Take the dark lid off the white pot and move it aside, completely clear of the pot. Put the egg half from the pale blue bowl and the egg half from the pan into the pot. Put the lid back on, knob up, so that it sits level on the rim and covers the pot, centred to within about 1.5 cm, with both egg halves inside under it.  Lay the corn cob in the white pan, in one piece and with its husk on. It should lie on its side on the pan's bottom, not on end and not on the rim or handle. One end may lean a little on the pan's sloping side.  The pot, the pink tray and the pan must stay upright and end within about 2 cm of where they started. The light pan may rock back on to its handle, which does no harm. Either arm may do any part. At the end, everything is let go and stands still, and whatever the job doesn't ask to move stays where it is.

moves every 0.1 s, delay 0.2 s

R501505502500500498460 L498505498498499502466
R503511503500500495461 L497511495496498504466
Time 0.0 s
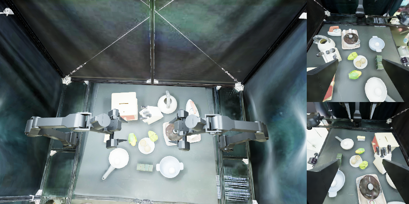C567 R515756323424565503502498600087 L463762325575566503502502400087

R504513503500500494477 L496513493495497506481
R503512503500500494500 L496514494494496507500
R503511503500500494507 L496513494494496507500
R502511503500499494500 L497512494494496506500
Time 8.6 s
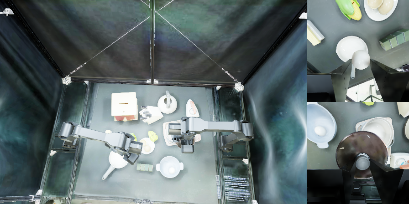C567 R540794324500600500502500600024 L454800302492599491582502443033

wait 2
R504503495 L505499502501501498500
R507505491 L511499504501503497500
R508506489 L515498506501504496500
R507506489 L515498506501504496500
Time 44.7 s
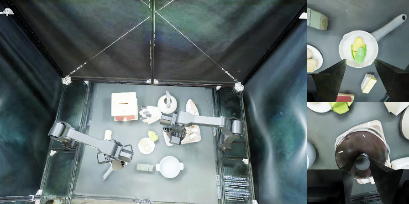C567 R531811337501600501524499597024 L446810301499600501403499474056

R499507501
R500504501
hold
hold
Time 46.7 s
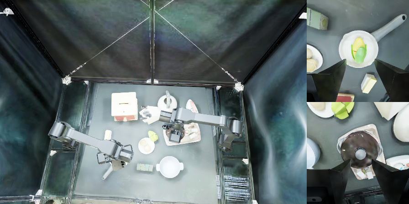C567 R530801338501600501524499597042 L446810301499600501403499474056

hold
hold
hold
hold
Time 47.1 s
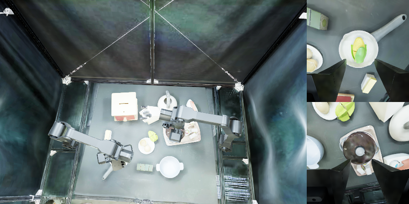C567 R530796338500600501524499597042 L446810301499600501403499474056

hold
hold
hold
hold
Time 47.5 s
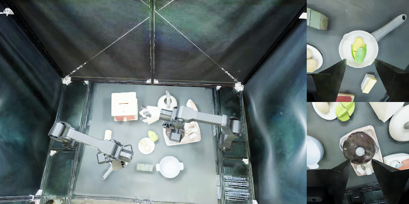C567 R530796338500600501524499597042 L446810301499600501403499474056

hold
hold
hold
hold
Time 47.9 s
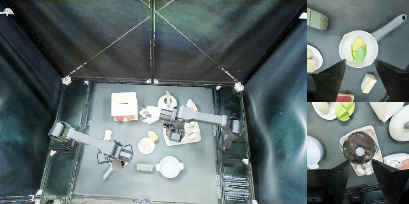C567 R530796338500600501524499597042 L446810301499600501403499474056

hold
hold
hold
hold
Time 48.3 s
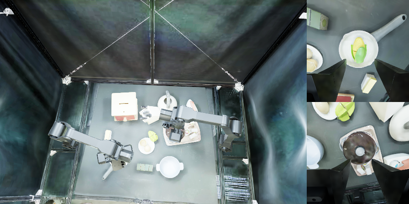C567 R530796338500600501524499597042 L446810301499600501403499474056

done
